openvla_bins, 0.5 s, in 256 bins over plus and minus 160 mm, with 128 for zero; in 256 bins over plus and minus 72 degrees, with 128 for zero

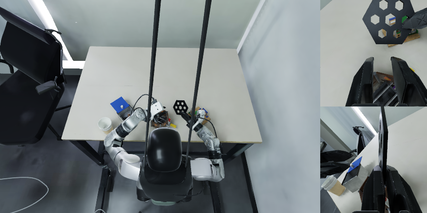R 118 38 1001, -67 -64 37, 58 -14 80, 3. L 28 20 983, 77 -17 61, 39 88 -25, 20. Camera 1019, 2 -51 -86

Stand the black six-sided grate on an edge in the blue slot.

219 111 149 135 171 99 0 89 119 177 100 112 117 62
